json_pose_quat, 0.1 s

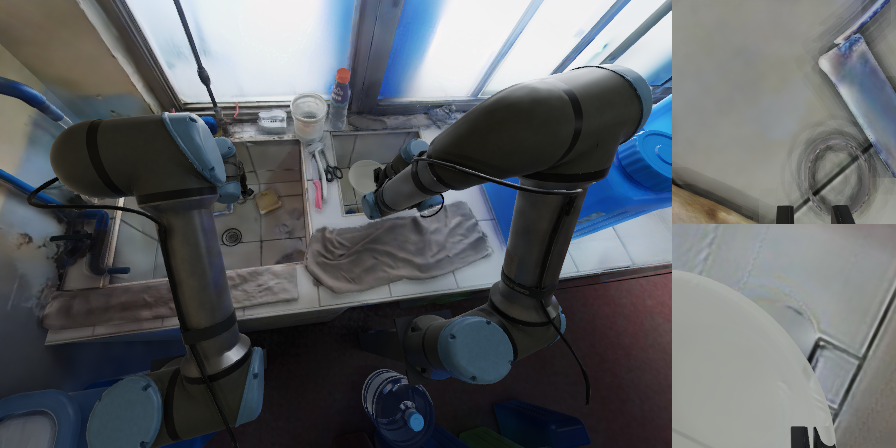R 544 -315 180, 18 7 -98, -91 -36 -19, 5. L 652 216 72, 5 5 -100, 68 73 7, 19. Camera 73 -2 1049, 37 -14 -92, -16 -98 8
{"right": {"position": [0.544, -0.315, 0.180], "rotation": [0.078, -0.823, 0.560, -0.054], "gripper": 0.005}, "left": {"position": [0.652, 0.216, 0.072], "rotation": [0.012, 0.368, 0.929, 0.031], "gripper": 0.019}}

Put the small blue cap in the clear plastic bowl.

{"right": {"position": [0.552, -0.324, 0.176], "gripper": 0.000}, "left": {"gripper": 0.020}}
